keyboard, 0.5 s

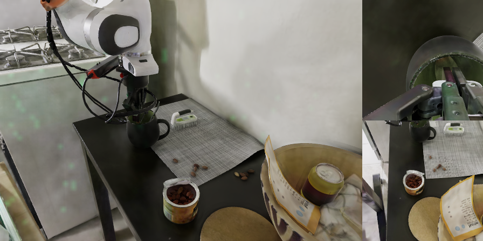R -121 394 634, -3 100 1, 26 0 96, 5. Camera 500, 3 53 85, 100 -5 0

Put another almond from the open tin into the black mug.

> f12 x5
